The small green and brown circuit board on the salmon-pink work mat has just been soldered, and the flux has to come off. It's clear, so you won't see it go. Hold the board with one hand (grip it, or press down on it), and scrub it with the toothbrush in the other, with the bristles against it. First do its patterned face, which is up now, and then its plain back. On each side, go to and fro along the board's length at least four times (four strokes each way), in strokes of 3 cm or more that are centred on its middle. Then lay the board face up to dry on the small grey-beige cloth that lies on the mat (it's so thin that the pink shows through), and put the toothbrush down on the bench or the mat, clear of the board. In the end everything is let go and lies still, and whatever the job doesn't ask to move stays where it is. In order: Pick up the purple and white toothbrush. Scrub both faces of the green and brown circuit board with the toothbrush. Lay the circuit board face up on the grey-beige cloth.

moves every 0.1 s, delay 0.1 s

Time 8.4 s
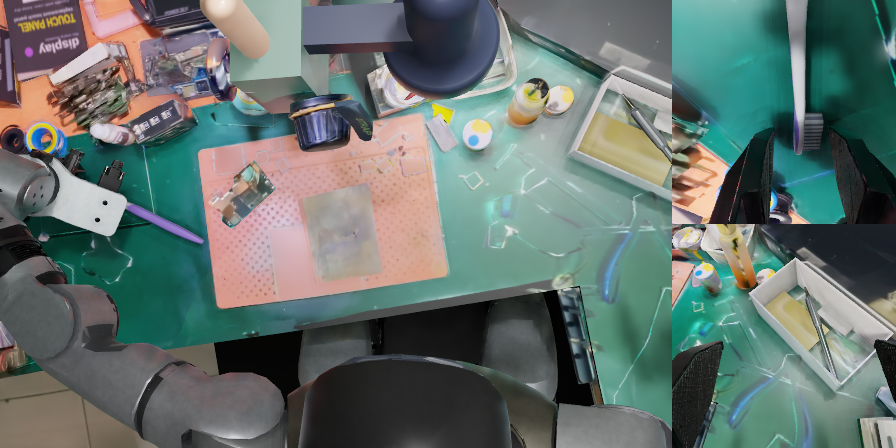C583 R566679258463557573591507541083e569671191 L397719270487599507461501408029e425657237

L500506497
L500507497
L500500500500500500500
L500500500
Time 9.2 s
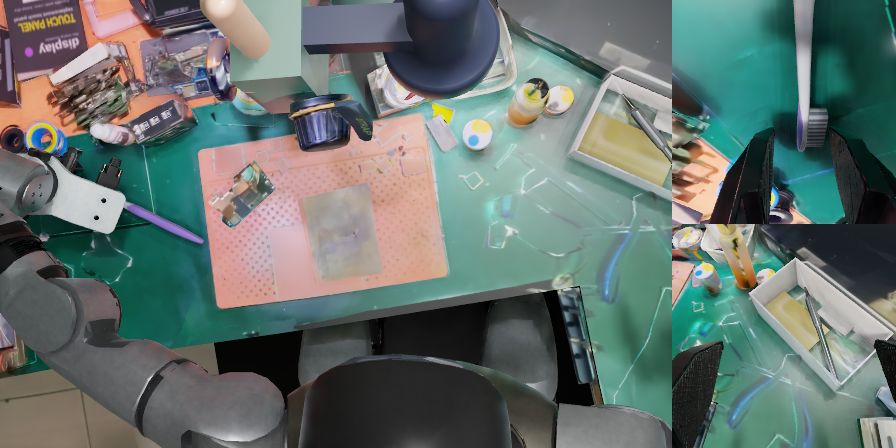C583 R566679258463557573591507541083e569671191 L397719271486599507462502408029e425657238

L501501497499501500493
L500501496498502501493
L500500495
L502500498499501500500
L502500500499500499492e500500501
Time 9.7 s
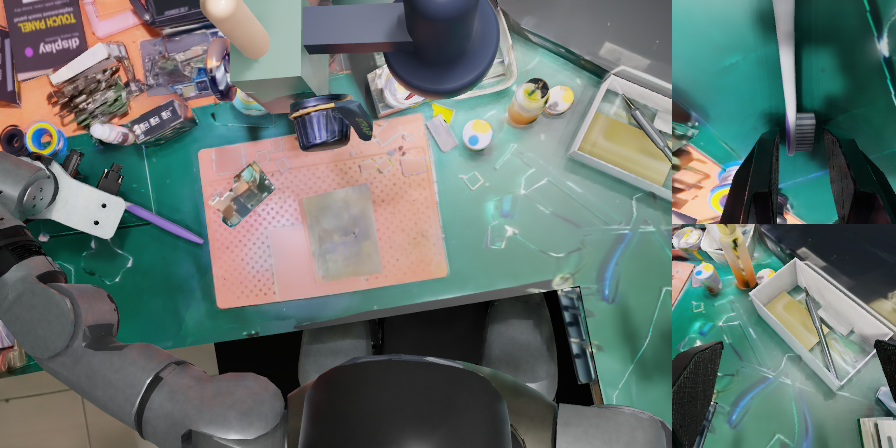C583 R566679258463557573591507541083e569671191 L396719269486599505461499408023e425657237

L501500501500500499492
L499500498499500500495
L498501495
L498500497
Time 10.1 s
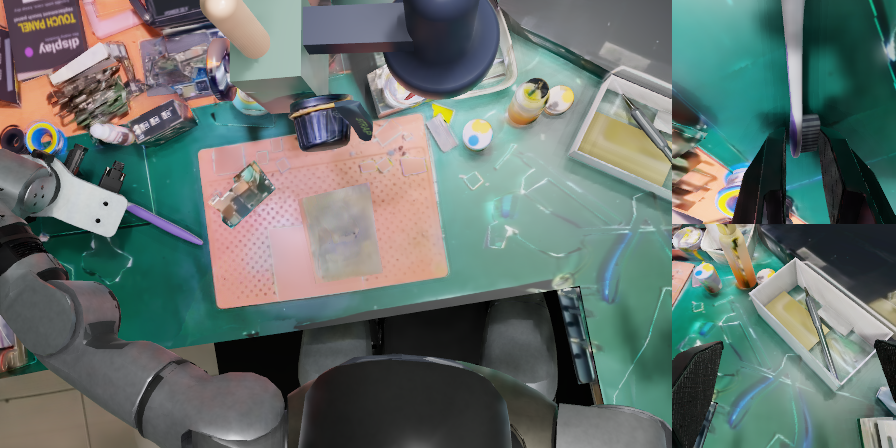C583 R566679258463557573591507541083e569671191 L397719269487599505460499408016e425657238

hold
L501500502501500500485
L501500502501500500485
L501500502501500500487
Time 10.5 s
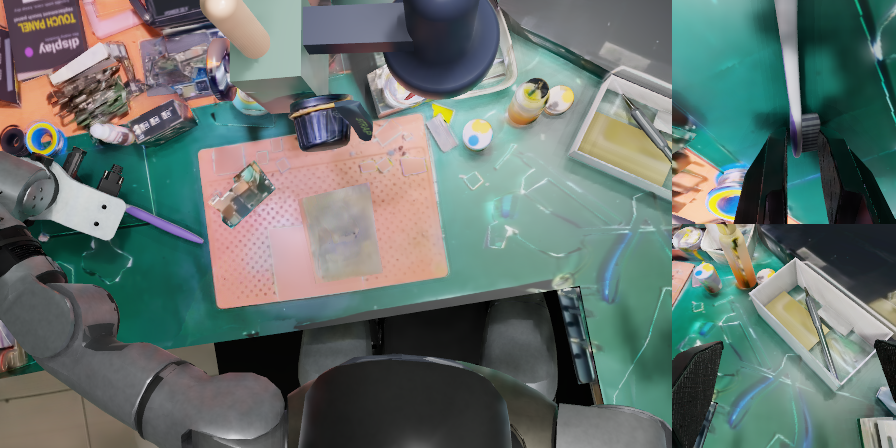C583 R566679258463557573591507541083e569671191 L396719269486599504460498408014e425657237

L501500501500500500487
L500500500500500500487
hold
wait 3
R496501501500499501460 L502494499
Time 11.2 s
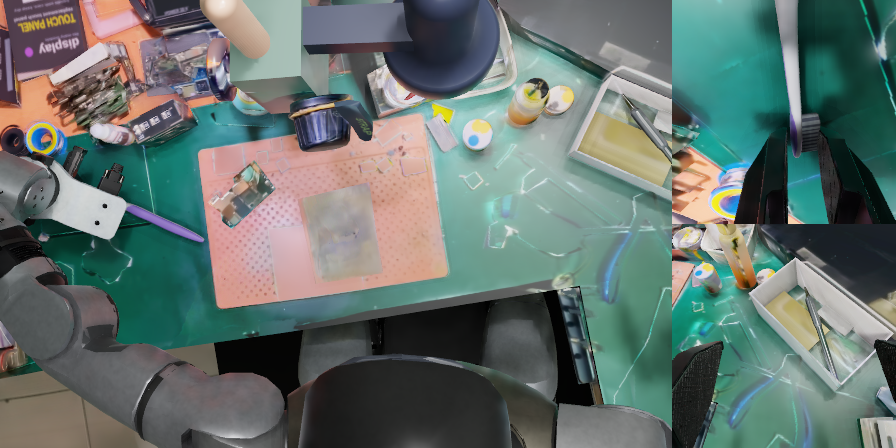C583 R566679258463557573591507541083e569671191 L397719269486599505460499408014e424657236

R492503502499499501460 L503488498
R488504502499499502460 L505483500502501499490
R486505502499498502475 L507481505503501498490
R486505502499498502487 L507481504503501498490
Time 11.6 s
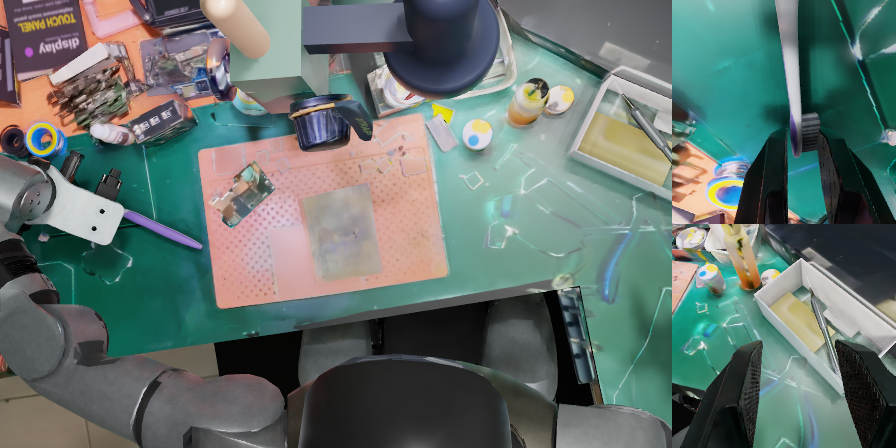C583 R564680258462557573591508541034e569672192 L397716267486599504460498408014e423656232

R487505503498498502500 L507481503503501498490
R488505502498498502500e501498500 L505483502
R487505502498498502500e501497498 L510486504504501498490
R486504502499497502500 L514489503505502497490
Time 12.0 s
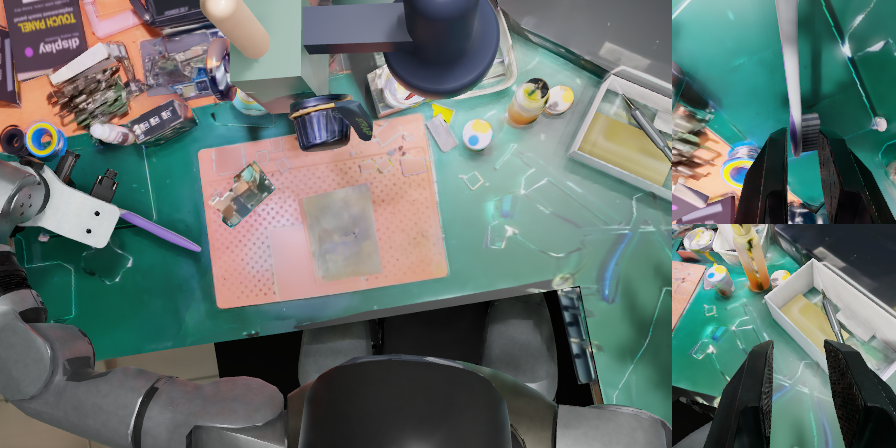C583 R560681259460558571590510542026e568673193 L399711267487599505459500409014e421653228

R485503503500497503500 L516489503506502497490
R486504502499497503500 L519489507507503496490
R486505502499498503500 L520489508508503496490
R486505502498498502500 L519489508508502496490
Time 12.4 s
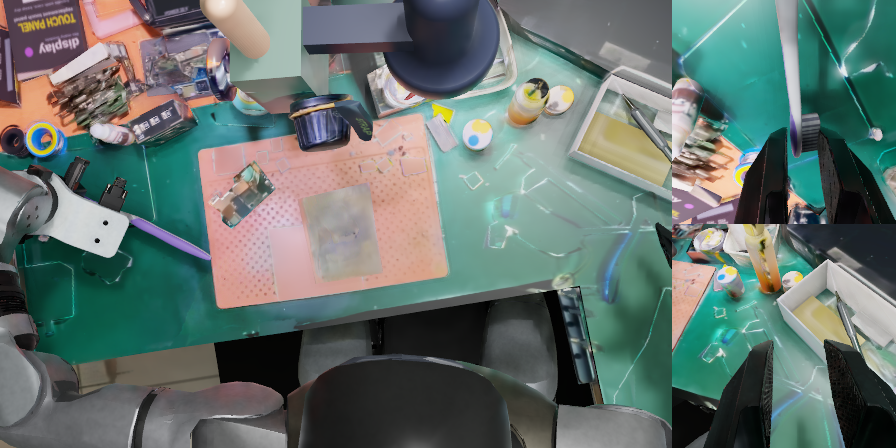C583 R556683260457557570589513544026e568673193 L405708266491599510456505410014e420648223

R487505502499498502500e503496498 L517490507507502496490
R487505502498498502500e504493496 L518492508507502496490
R485503502499497503500 L517493507507502497490
R485502504500497503500 L518494507507502497490
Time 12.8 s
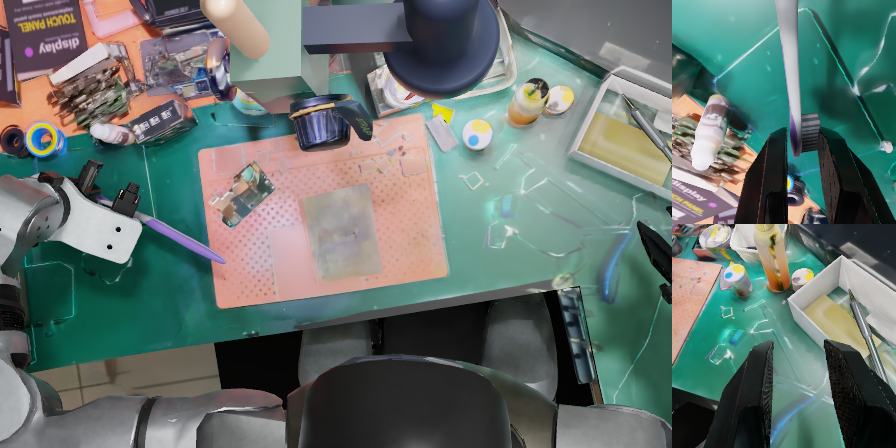C583 R553684261456558568588515544026e569673193 L409706266494599514455510411014e420643220

R486504502499497502500 L519493508508502496490
R486505502499497502500e502497500 L520494507508503496490
R485505501498497503500e503495499 L519494507507502496490
R485503502499497503500 L518497506506502496490
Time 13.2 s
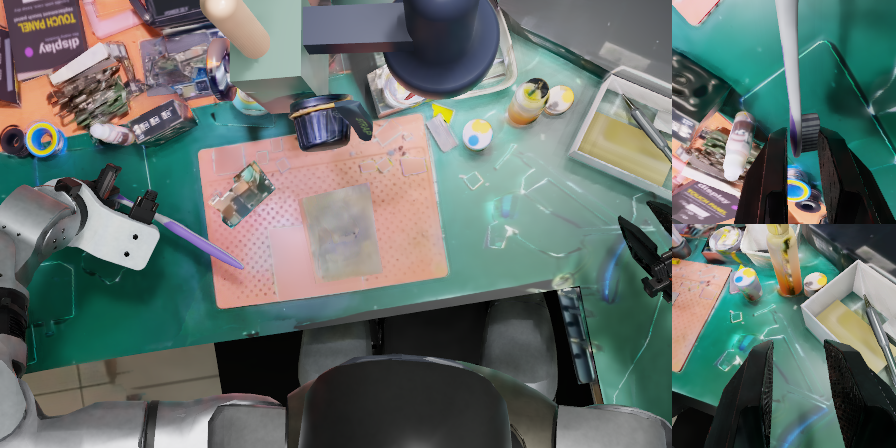C583 R549686262453558567587517546026e569673195 L416705267498598521451517414014e422635221

R486502503500498503500 L517499503505501496490
R486504502499498502500 L516500501505502497490
R485505501498498503500e504495500 L516500501505502497490
R485505501498497503500e505493499 L516500501505501497490
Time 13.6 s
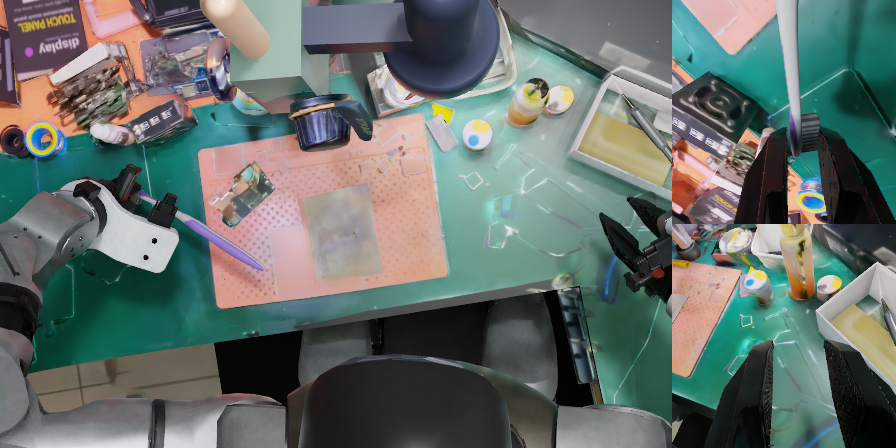C583 R544687263451558565586519547026e570673195 L423704267504596527449525417014e424629223

R485503502499497503500 L516500501505501497490
R485502504500498503500 L516500501505502497490
R486503503500498503500 L515500501505502497490e498500494
R485504501499497503500e502499503 L514500501504502498490e498502493
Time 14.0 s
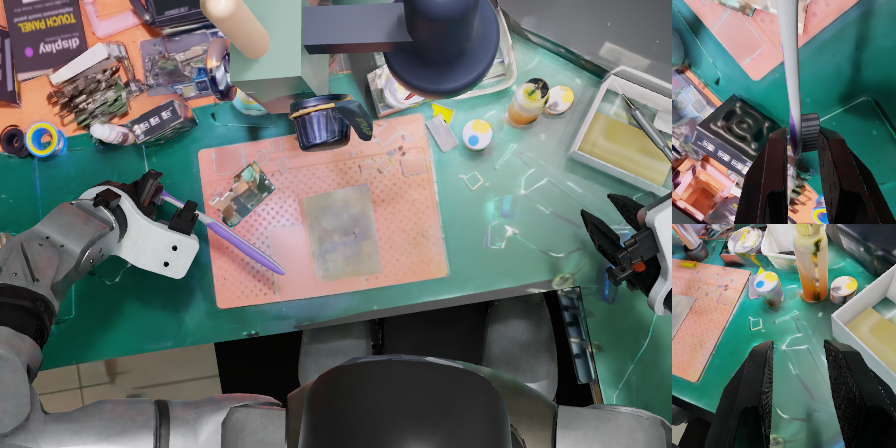C583 R541688263449557564585521549026e571672196 L429704268508594532449531420014e425626223

R486504501498497503500e503497503 L514502499503502498490
R485503502499497503500 L512504495502502499490
R485504502499498503500 L515501500504503498490
R485503502499498503500 L515500501505503498490
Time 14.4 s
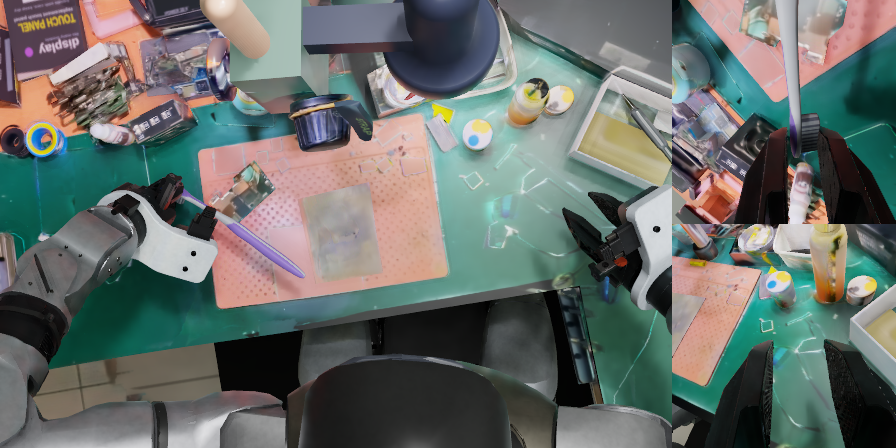C583 R537690264446557562583524550026e571672198 L435704268512593536449537422014e425627221

R485503501499497503500 L516500502505503498490
R485504500499497503500 L515500502505503498490
R486504501499498502500 L514499503505503498490e496506495
R486504502499498502500e502500506 L515500503505503498490e495507495
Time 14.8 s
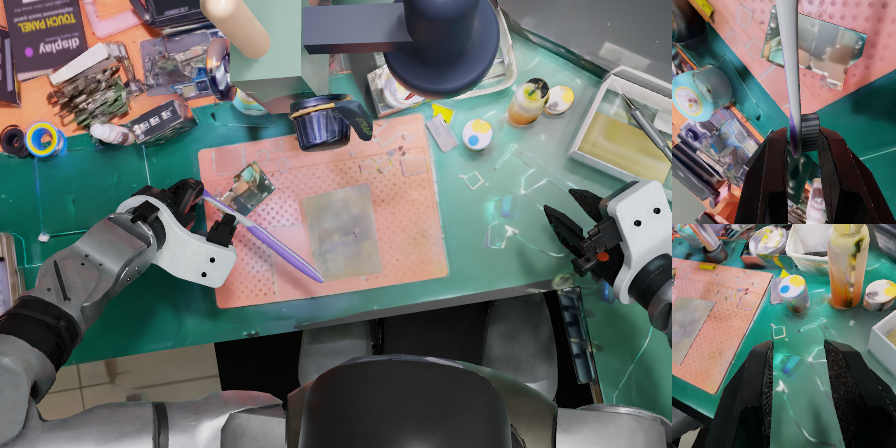C583 R533691265444556561582527551026e571674200 L440704268516590541448543426014e425626221

R485504501498497502500e503499507 L515502500504503498490
R484503501499497503500 L514505496502503499490
R485503502499497503500 L516501501504503498490
R485503502499497503500 L517501501505503498490
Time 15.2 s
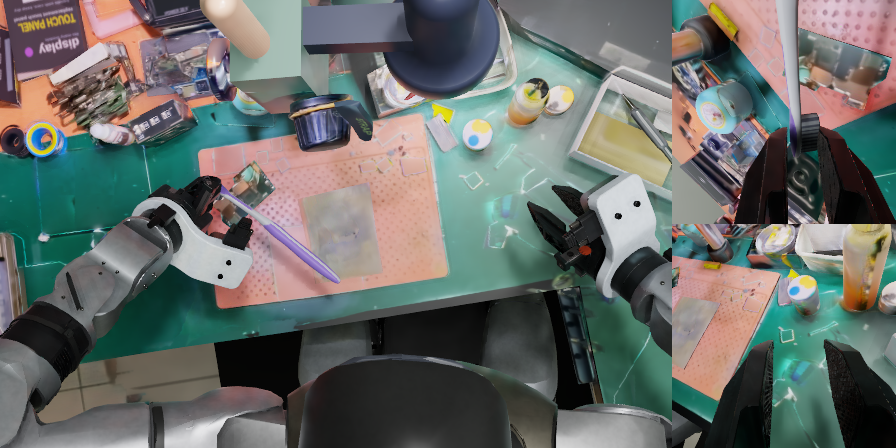C583 R529693266442556559580528552026e571675202 L446704269520587544447548430014e424628220

R486503502499498503500 L516500502505503498490
R485503501499498503500 L516500503505503498490
R485503501499497503500 L517500504505503498490
R484503501499497503500 L517500504505504498490
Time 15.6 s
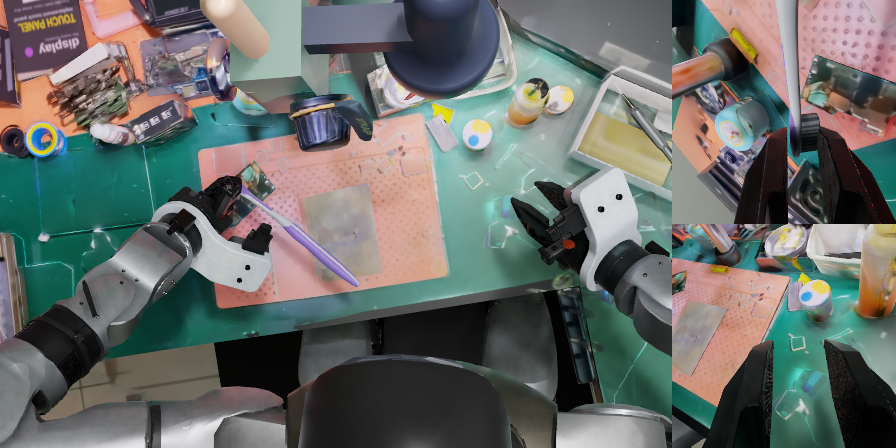C583 R524694267439555557579531554026e570677205 L452704269524584548447553434014e423632220

R485504501499497502500 L517500503506504498490
R486504501499497502500e500502508 L517499503506504498490
R486504501499497502500e500501508 L518499504506504498490
R486502502499498502500 L517499504505503498490
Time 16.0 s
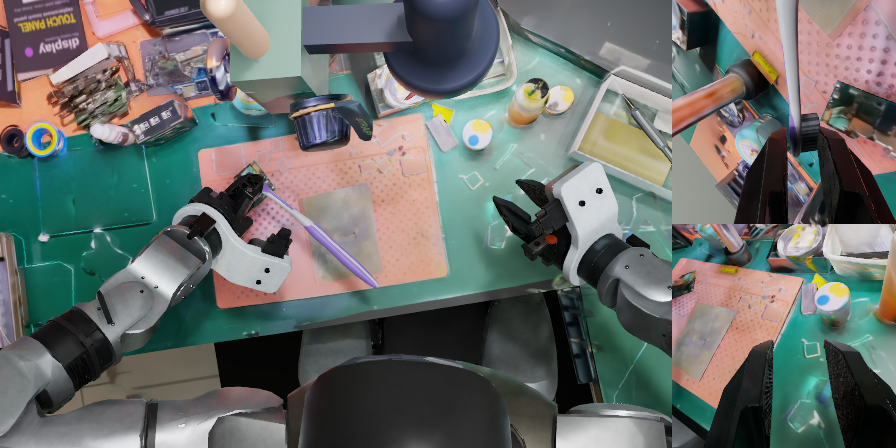C583 R521695267437555555577533555026e569679207 L457704270528581552447558438014e421636220

R485501503500498503500 L517499504505503498490
R484501502499497503500 L517499505506504498490
R484502501499497503500 L518498506506504498490
R485502502499497502500 L517498506506504498490
